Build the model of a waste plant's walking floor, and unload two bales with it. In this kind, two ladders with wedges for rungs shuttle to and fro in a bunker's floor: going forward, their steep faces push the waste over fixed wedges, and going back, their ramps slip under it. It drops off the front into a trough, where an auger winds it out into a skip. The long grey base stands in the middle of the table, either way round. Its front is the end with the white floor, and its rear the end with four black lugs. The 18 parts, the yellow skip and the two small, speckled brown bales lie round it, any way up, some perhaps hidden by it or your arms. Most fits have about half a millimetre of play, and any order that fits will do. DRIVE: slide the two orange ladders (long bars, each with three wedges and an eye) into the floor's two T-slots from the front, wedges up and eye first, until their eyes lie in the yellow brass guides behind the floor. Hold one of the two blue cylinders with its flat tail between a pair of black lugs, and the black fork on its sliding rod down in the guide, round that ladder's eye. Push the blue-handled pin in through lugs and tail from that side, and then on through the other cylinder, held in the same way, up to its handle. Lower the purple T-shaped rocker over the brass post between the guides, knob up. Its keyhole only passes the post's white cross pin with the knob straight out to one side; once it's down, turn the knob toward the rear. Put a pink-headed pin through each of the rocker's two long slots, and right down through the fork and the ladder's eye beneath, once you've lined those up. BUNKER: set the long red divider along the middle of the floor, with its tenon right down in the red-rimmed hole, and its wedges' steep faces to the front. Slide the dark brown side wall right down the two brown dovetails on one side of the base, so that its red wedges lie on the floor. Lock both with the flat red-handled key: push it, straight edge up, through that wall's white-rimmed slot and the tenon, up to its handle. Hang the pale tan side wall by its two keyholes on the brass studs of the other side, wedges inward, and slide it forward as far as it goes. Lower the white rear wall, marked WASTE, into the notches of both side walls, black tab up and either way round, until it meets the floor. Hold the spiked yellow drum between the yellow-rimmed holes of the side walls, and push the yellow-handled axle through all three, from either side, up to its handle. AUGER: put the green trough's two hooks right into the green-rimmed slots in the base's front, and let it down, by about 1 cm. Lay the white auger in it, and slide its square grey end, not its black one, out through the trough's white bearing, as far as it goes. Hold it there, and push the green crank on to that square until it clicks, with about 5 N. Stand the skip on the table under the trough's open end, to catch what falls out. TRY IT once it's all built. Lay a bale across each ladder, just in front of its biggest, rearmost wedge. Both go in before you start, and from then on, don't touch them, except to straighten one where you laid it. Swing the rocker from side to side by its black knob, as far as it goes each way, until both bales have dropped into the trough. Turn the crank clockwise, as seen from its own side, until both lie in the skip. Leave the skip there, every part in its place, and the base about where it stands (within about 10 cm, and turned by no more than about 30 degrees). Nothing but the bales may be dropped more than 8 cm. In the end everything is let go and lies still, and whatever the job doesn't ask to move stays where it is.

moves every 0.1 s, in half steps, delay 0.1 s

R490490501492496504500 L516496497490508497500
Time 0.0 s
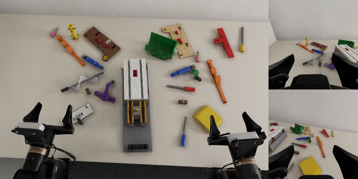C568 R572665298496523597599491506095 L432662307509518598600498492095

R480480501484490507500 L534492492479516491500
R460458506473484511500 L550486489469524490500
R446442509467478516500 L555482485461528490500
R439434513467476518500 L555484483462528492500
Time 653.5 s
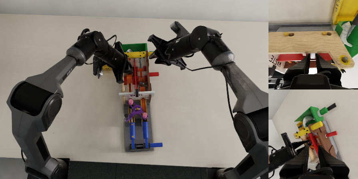C568 R514666351448582522573557463021 L493685349549587502495500600014

L498504502
hold
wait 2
L500500500498500498514
L500500500498500498507
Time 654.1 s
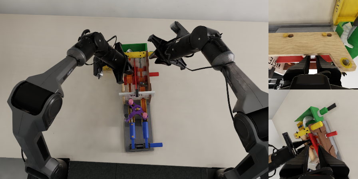C568 R514666351448582522573557463021 L493686349549587502495500600015

hold
hold
hold
hold
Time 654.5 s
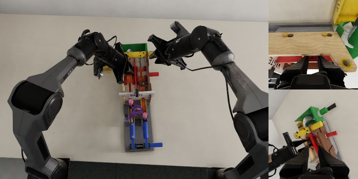C568 R514666351448582522573557463021 L493686349550587502495501600021

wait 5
L496482500
L490466499
L486454499
L484444497
L488454499
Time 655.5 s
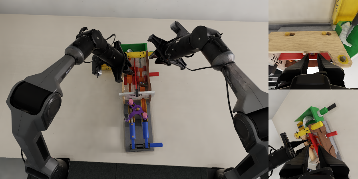C568 R514666351448582522573557463021 L492683349550587501496502600021

L492470498
L494484498
L496488498
L496488500
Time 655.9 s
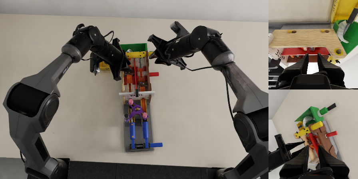C568 R514666351448582522573557463021 L491680349550586501496502600021

L496488500
L496490500
L498494500
hold
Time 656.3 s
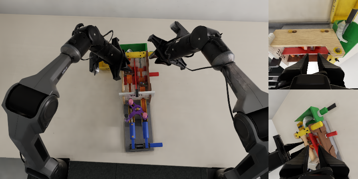C568 R514666351448582522573557463021 L490679349550587501496501600021

hold
L505494486506514504510
L512486471514530507510
L514480459521542509506
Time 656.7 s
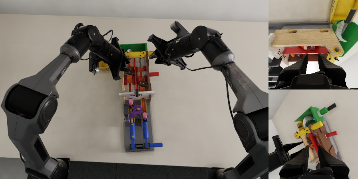C568 R514666351448582522573557463021 L490678349549587502497499600027

L520480453523550511500
L517484451521550511500
L515488449521550511500
L513488451521548511500
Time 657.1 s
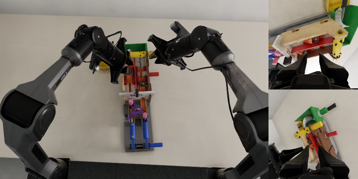C568 R514666351448582522573557463021 L493673343546589502522487597030

L511488451521548511500
L510488453523548513500
L510488453523550513500
L508488456523550511500
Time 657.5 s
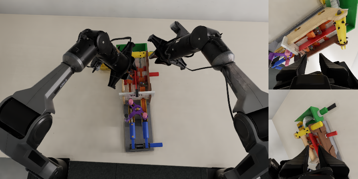C568 R514666351448582522573557463021 L495669336541591502546477586030

L508488456521550511500
L506490456521550511500
L506490458521548511500
L504492458523548511500
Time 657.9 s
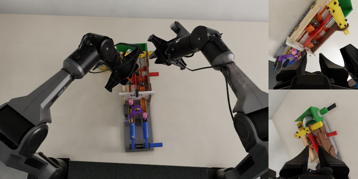C568 R514666351448582522573557463021 L496665330538593504567470568030

L502492458523550513500
L502492458523550513500
L500492460521550513500
L500494460521550511500
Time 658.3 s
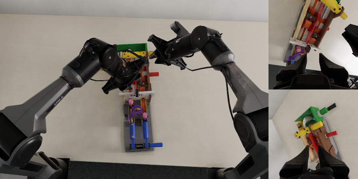C568 R514666351448582522573557463021 L497662324534594506583467545030

L498496460521550511500
L498498462521550513500
L498498462521550513500
L496500462521550513500
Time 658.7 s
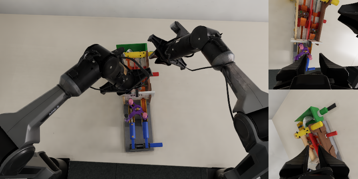C568 R514666351448582522573557463021 L497660319531595509593468518030

L494502462521550513500
L494502462521550515500
L494504464521550515500
L492506464519550515500
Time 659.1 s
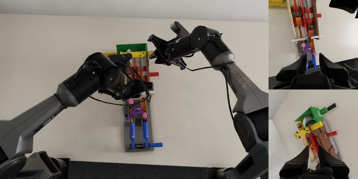C568 R514666351448582522573557463021 L496658313528595512596473490030

L490508466519550515500
L488510467517550515500
L488512467517552517500
L484516467517552517500
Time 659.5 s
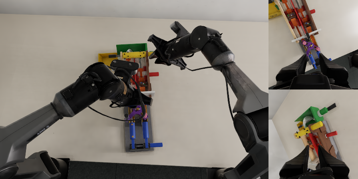C568 R514666351448582522573557463021 L495658308525596515591482464030

L484520465515552519500
L480526467513548521500
L478530469511544521500
L481528477507534518500
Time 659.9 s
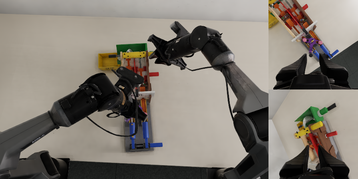C568 R514666351448582522573557463021 L492660303520596517580494440030

L487530483503524514500
L491530488501516510500
L494530492500510508500
L496528494500508506500
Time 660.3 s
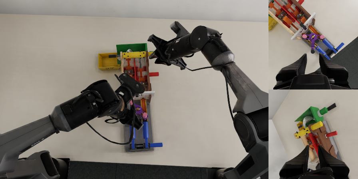C568 R514666351448582522573557463021 L490663301515597516573500432030

L500526496500508504500
L502526496500508504500
L502526496500508504500
L502522498500508502500
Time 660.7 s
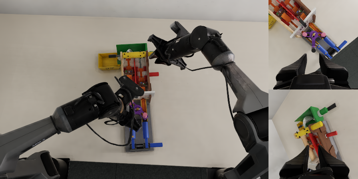C568 R514666351448582522573557463021 L488666300513598516572501431030

L504518498500508502500
L506514500500506502500
L506512500
L504512500
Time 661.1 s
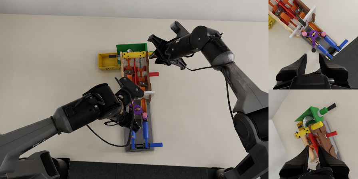C568 R514666351448582522573557463021 L488667300513598516571502429030

L504512500
L504512500
L504510498
L502506498
hold
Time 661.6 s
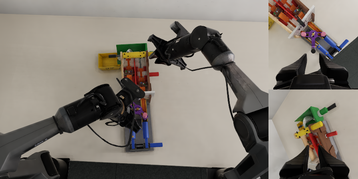C568 R514666351448582522573557463021 L489668300513598515570502428030

hold
hold
L504520504
L506536506
L506536506
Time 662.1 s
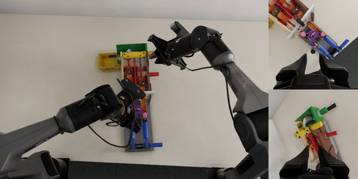C568 R514666351448582522573557463021 L489670300513598515570502428030

L504534508
L504528508
L504526508
L502518506
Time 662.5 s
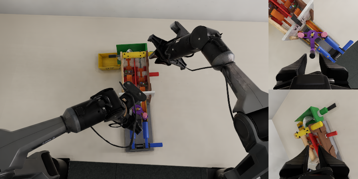C568 R514666351448582522573557463021 L490676300513598515569502428030

L502514506
L500514506
L500516506
L500516506
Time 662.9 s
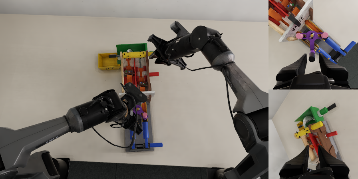C568 R514666351448582522573557463021 L491678300513598515569502427030

L500516506
L500512506
L500506506
L498502506
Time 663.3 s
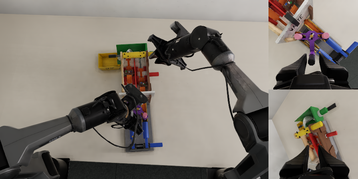C568 R514666351448582522573557463021 L491681301513598515569502427030

L498500504
L498498504
L498498504
L498498504
L506498496500498500490
L513498485500500500490
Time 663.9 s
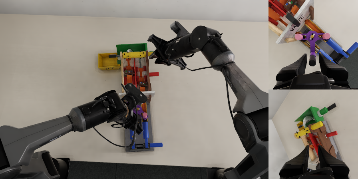C568 R514666351448582522573557463021 L491681301513598515569502428028

L517498483498484498494
L521496483494468496500
L517496487494470496500
L519496485492468496500
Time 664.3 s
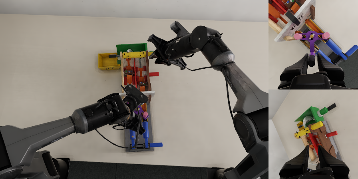C568 R514666351448582522573557463021 L492682300511598516575502434021

L521494485492466496500
L523494483492470496500
L525494485492466496500
L525494485490464497500
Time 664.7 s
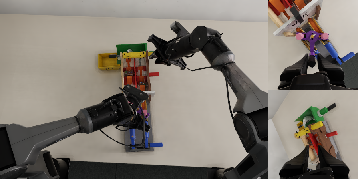C568 R514666351448582522573557463021 L493682299508599515585500448021

L523494485490468497500
L519494489494480496500
L515494489496490496500
L513494489498496496500
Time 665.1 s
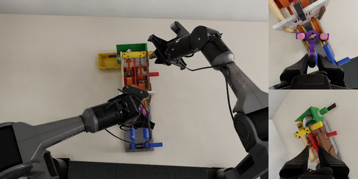C568 R514666351448582522573557463021 L495682299506599513592499461021

L514494491
L514494491
L510494491
L506496494
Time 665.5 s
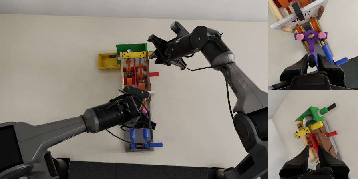C568 R514666351448582522573557463021 L496681298507599513592499462021

L504496498
L500498498
hold
hold
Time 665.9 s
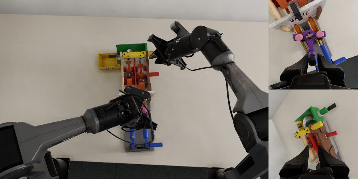C568 R514666351448582522573557463021 L497681298508599512593498462021

hold
L502500500496486498500
L506500498492474498500
L510500497488462499500
L510502497488458499500
L512502499486456499500
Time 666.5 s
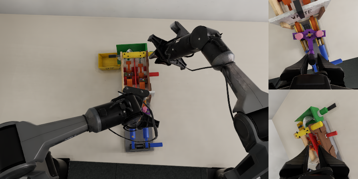C568 R514666351448582522573557463021 L498681297507599510597495475021

L514502501486454499500
L518502503484452497500
L518502505484450497500
L518502507482450495500
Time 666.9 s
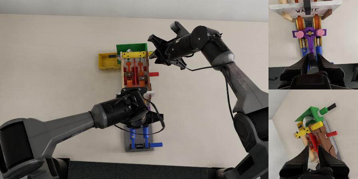C568 R514666351448582522573557463021 L501681296507600504600493500021

L518502507482450495500
L519502509480452493500
L519502511480452493500
L521502515479452491500
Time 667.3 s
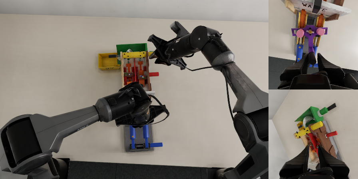C568 R514666351448582522573557463021 L504681297510599496596491528021

L521502517481452489500
L521502519481452487500
L521502521481452485500
L521502523485460485500
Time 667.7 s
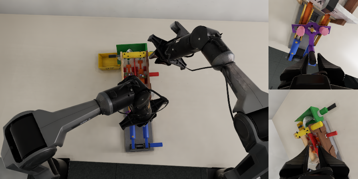C568 R514666351448582522573557463021 L507681297517598488585492552021

L519502523489466487500
L515502523491472488500
L511504521493472488500
L511504523491472486500
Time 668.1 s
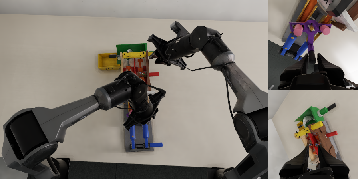C568 R514666351448582522573557463021 L510680299525595484574492567021

L513506525491472484500
L511504527491474484500
L509504524495482488500
L505504520500488492500
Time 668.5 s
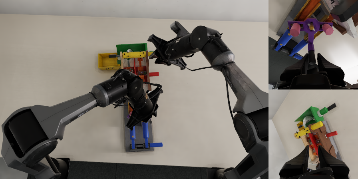C568 R514666351448582522573557463021 L512680300533592481564492577021

L503504518504492496500
L501504518506494498500
L501504518506496498500
L501504518506496498500
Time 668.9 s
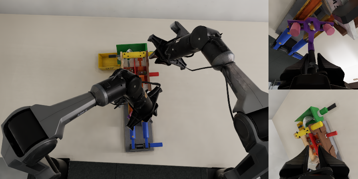C568 R514666351448582522573557463021 L512680300535592481562493578021

L501504516506496498500
L499504514
L499504510
L496504508
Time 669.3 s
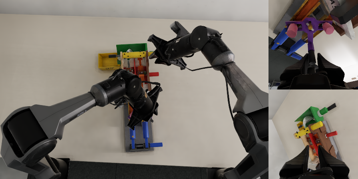C568 R514666351448582522573557463021 L512680301536591482561491579021

L496504508
L496504506
L496504504
L496504504
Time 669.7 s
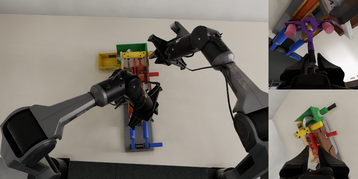C568 R514666351448582522573557463021 L513680301537591483560490579021

L496502504
L496502502
L496502502
L496502502
L496502502
L498502502
hold
L498502502
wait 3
L492504492502500504500
L483504483502502506500
L481504481507510510500
L481506479507518514500
L483504475507524516500
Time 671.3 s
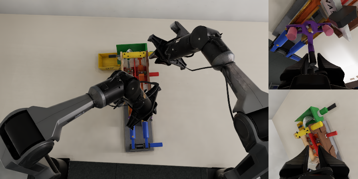C568 R514666351448582522573557463021 L511680302536592487560488579021

L481504473507528516500
L484500465503530516500
L490496460501532514500
L490494458501532514500
